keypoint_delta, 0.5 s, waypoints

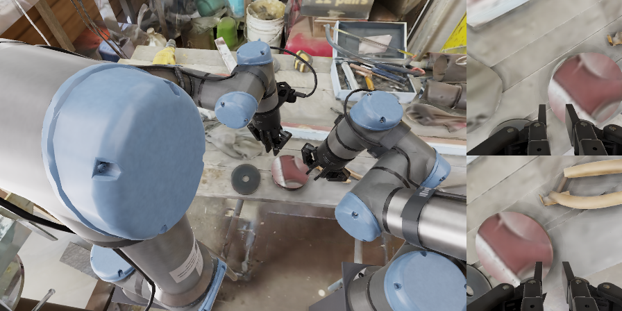R 183 684 384, -17 97 14, 78 22 -59, 21. L 76 682 466, 18 97 -14, 77 -23 -59, 21. Camera 764, -5 83 55, 100 6 0

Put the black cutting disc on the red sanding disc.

R500500500503501497497499503 L396529500506494483504501492
